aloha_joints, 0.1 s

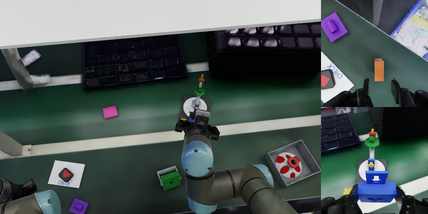R joints 94 -101 150 -178 -104 -162, 408 -164 161, 62 -21 -76, -32 -95 0, 63. L joints 101 -113 147 -125 -91 -21, 226 441 85, 0 0 -100, -56 83 0, 40. Camera 72 2 1024, 43 -5 -90, -11 -99 0
[1.768, -1.978, 2.571, -2.182, -1.582, -0.374, 0.46, 1.635, -1.762, 2.617, -3.099, -1.816, -2.823, 0.72]

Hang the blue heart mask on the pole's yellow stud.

[1.768, -1.978, 2.571, -2.182, -1.582, -0.374, 0.45, 1.628, -1.635, 2.588, -3.193, -1.817, -2.832, 0.60]
